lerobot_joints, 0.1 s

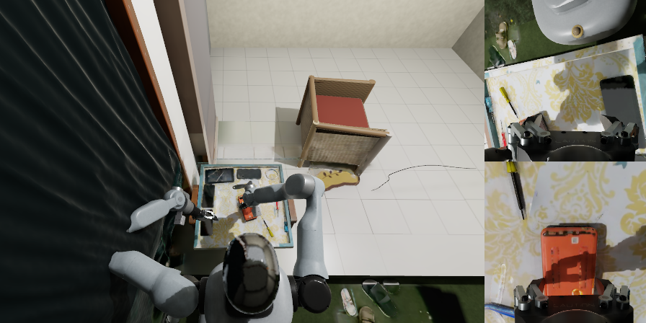R joints -135 -85 63 87 -20 13 -27, 515 -32 35, 24 7 -97, -28 96 0, 76. L joints -56 -29 111 -107 42 -43 6, 388 173 150, 0 -50 -87, 18 85 -49, 89. Camera -81 30 1390, 57 -2 -82, -2 -100 1
{"right_j1.pos": -135.2, "right_j2.pos": -84.6, "right_j3.pos": 62.7, "right_j4.pos": 86.7, "right_j5.pos": -20.1, "right_j6.pos": 12.7, "right_j7.pos": -26.6, "right_grip.pos": 75, "left_j1.pos": -56.0, "left_j2.pos": -29.0, "left_j3.pos": 111.0, "left_j4.pos": -106.5, "left_j5.pos": 42.2, "left_j6.pos": -43.2, "left_j7.pos": 6.4, "left_grip.pos": 88}

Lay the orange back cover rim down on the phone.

{"right_j1.pos": -136.0, "right_j2.pos": -84.0, "right_j3.pos": 63.5, "right_j4.pos": 86.4, "right_j5.pos": -21.1, "right_j6.pos": 12.6, "right_j7.pos": -27.2, "right_grip.pos": 34, "left_j1.pos": -58.7, "left_j2.pos": -30.8, "left_j3.pos": 115.0, "left_j4.pos": -106.5, "left_j5.pos": 42.2, "left_j6.pos": -41.7, "left_j7.pos": 4.1, "left_grip.pos": 89}
